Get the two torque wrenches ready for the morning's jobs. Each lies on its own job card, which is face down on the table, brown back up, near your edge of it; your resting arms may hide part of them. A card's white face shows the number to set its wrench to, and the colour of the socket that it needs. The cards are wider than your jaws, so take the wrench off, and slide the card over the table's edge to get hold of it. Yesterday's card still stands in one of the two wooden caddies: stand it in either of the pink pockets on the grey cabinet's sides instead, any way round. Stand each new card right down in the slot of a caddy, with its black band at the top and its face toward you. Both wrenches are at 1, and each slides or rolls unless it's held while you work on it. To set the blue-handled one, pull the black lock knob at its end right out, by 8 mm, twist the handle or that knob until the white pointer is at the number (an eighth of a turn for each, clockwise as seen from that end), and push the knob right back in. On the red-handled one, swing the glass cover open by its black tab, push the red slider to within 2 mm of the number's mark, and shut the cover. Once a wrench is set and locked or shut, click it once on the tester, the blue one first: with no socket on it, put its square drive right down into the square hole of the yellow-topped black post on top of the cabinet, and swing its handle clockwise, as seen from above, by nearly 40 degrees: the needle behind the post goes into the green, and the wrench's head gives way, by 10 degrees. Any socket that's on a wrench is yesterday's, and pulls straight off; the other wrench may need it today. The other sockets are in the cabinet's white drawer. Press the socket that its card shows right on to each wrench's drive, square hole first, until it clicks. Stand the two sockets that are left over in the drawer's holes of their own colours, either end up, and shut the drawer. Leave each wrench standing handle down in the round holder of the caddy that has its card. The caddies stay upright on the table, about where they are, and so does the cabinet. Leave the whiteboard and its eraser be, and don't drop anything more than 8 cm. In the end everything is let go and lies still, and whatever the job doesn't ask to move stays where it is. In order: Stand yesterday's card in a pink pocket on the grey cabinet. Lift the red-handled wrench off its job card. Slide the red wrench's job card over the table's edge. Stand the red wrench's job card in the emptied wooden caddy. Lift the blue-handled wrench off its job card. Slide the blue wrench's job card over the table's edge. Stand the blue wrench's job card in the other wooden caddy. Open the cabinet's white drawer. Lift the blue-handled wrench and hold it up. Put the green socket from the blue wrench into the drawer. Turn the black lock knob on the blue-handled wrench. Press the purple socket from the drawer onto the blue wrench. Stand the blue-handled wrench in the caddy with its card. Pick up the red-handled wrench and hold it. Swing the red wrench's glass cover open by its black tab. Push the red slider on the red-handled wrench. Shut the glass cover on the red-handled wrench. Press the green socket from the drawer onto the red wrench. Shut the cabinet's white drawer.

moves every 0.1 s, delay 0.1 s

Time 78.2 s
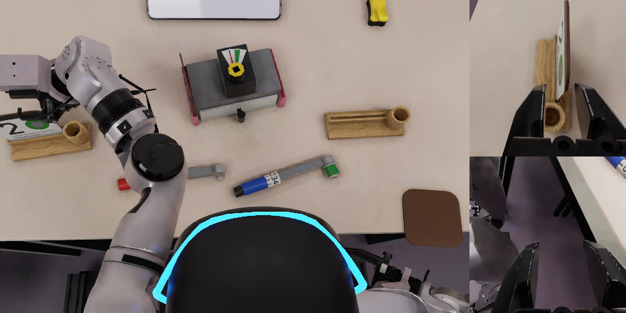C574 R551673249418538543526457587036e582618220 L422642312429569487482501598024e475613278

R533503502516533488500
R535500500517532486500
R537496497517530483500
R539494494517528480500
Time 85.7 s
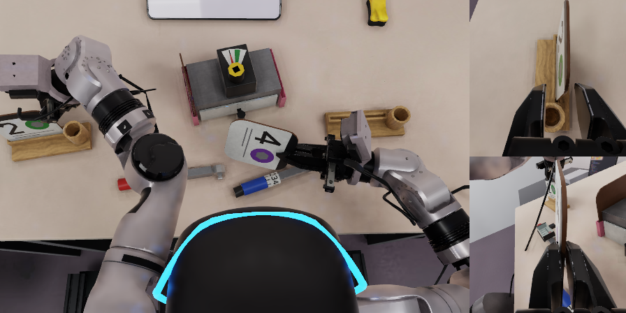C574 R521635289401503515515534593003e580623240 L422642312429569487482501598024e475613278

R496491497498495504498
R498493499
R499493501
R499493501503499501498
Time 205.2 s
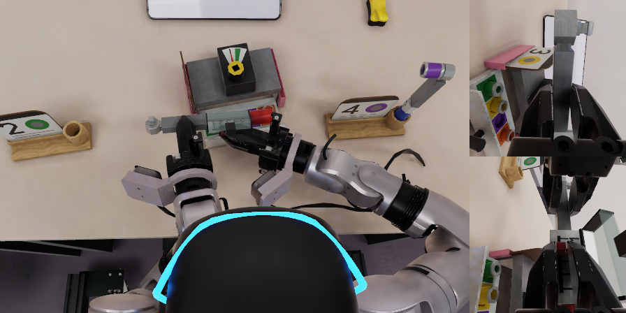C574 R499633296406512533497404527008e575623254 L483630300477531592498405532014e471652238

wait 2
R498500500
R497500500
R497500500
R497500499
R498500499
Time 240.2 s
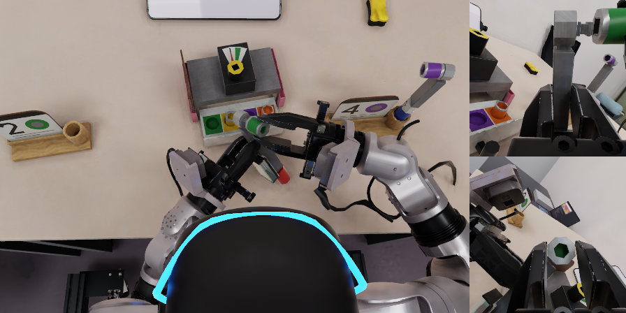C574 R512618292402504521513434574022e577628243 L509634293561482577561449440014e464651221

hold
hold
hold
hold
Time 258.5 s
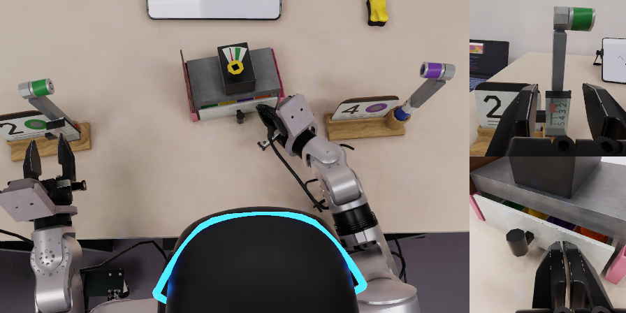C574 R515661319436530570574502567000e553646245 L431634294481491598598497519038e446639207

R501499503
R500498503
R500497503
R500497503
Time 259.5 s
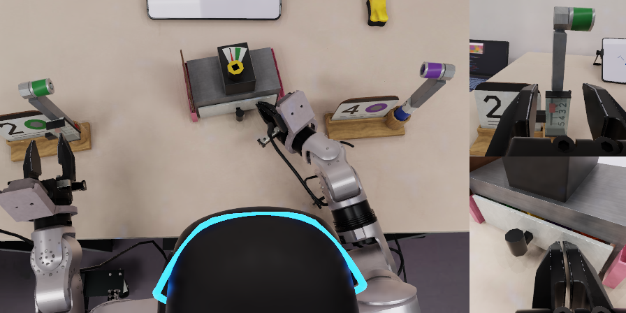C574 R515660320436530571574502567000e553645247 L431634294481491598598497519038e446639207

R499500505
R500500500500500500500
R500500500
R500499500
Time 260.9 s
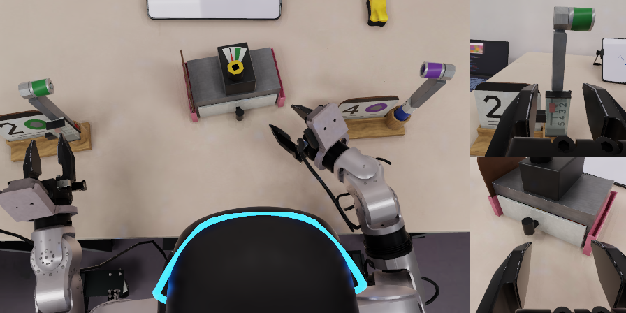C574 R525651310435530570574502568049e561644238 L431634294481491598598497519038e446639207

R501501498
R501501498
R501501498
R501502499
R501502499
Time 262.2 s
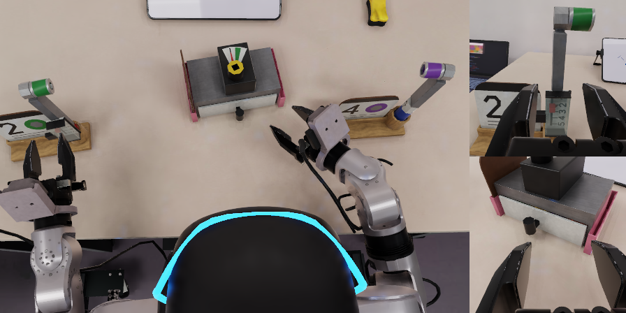C574 R525651309435530569573503568049e561644238 L431634294481491598598497519038e446639207

hold
hold
hold
hold
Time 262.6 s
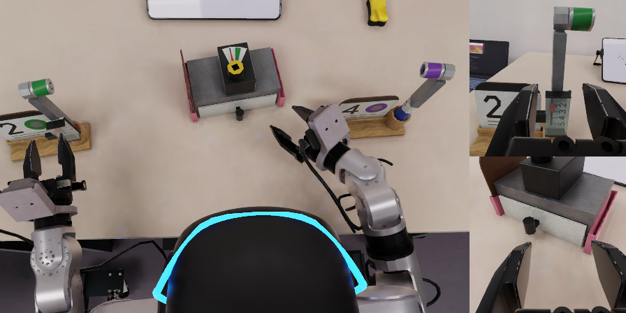C574 R525651309435530569573503568049e562644238 L431634294481491598598497519038e446639207

hold
hold
hold
hold
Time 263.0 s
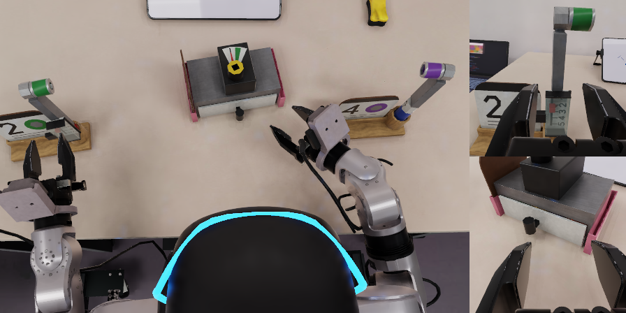C574 R525651309435530569573503568049e562644238 L431634294481491598598497519038e446639207

done
